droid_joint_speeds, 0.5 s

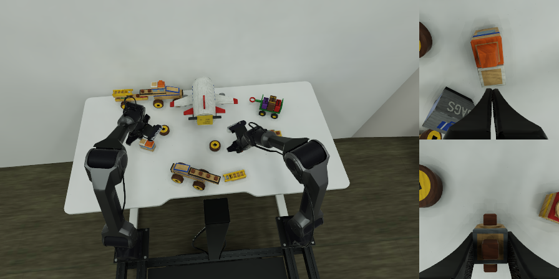R joints 24 110 -59 -3 25 5, 364 -142 40, 31 12 -94, 37 -93 1, 31. L joints -9 116 -86 14 59 105, 421 290 81, 10 18 -98, -87 50 0, 1. Camera -145 19 1007, 50 -3 -87, -7 -100 -1

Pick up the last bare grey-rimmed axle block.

[-0.01, 0.01, 0.12, 0.04, -0.12, -0.11, 1.00, 0.00, 0.00, 0.00, 0.00, 0.00, 0.00, 0.98]
